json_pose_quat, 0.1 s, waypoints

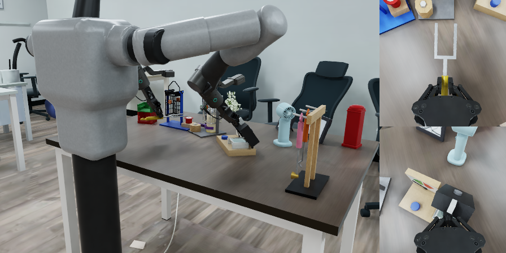R 469 -235 108, 66 -23 -71, -33 -95 0, 0. L 391 79 117, 41 -21 -89, -45 -89 0, 14. Camera -606 -781 417, 79 56 -26, 58 -81 0
{"right": {"position": [0.469, -0.235, 0.108], "rotation": [0.063, 0.913, -0.153, 0.374], "gripper": 0.000}, "left": {"position": [0.391, 0.079, 0.117], "rotation": [0.055, 0.946, -0.223, 0.231], "gripper": 0.014}}

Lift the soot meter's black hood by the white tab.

{"right": {"position": [0.491, -0.259, 0.123], "rotation": [0.064, 0.911, -0.159, 0.376]}, "left": {"rotation": [0.055, 0.946, -0.223, 0.230], "gripper": 0.000}}
